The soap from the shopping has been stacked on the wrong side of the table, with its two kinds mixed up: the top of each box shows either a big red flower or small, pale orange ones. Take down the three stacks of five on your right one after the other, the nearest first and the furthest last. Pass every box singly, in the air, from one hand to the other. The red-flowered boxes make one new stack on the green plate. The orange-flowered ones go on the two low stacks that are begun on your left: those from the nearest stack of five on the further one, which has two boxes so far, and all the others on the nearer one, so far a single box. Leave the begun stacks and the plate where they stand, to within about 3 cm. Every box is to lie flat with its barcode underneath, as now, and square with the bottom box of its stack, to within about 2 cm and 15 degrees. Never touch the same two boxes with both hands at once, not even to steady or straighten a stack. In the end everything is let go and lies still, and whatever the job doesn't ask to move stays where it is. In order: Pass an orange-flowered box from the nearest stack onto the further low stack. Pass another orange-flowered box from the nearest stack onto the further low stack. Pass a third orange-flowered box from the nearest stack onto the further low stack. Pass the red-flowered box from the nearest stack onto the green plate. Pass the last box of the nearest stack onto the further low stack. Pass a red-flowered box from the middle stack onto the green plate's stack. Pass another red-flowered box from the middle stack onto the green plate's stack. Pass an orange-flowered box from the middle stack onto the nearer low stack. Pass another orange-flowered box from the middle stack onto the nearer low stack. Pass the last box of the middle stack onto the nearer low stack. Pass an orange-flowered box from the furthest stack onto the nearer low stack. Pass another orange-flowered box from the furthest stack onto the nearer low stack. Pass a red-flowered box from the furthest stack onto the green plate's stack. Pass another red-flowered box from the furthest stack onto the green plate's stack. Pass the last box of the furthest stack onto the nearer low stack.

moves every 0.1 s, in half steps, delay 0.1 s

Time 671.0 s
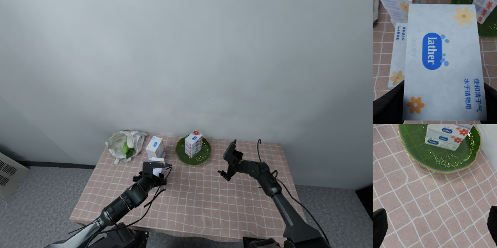C549 R550689343467581548555475580099 L462679326509579561599498487060

L476520524
L481528517
L487534513
L489534509
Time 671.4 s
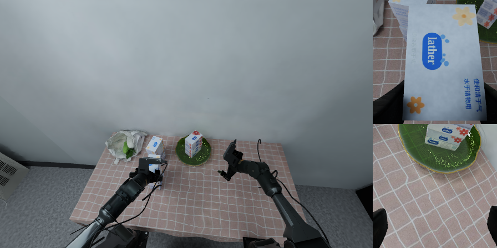C549 R550689343467581548555475580099 L458680329510578561599498486060

L494526504
L496526504
L496526504494502500490
L494528506494502500490
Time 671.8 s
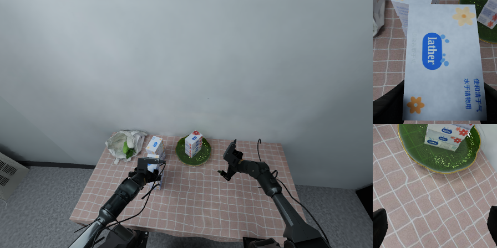C549 R550689343467581548555475580099 L457682331510578562599498486060

L496526502494502500490
L500526502494502500490
L500526500494502500490
L500524500494500500490
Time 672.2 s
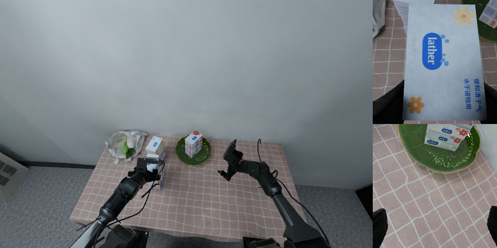C549 R550689343467581548555475580099 L456684332510578561599498485060

L502524500494500500490
L502520498
L502520498
L502518498
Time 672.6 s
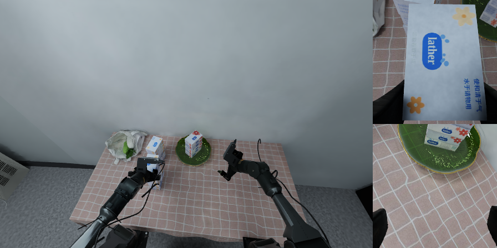C549 R550689343467581548555475580099 L456684332510578561599499485060

L502518498
L502514498
L502508498
L502504500
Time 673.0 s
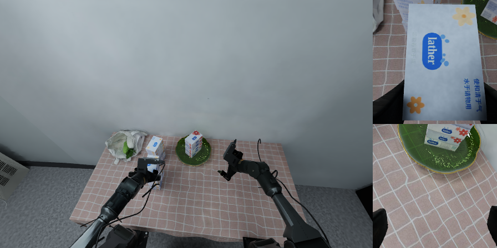C549 R550689343467581548555475580099 L456686332510580560599498486060

hold
hold
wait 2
L500500500500500500519
L500500500500500500519
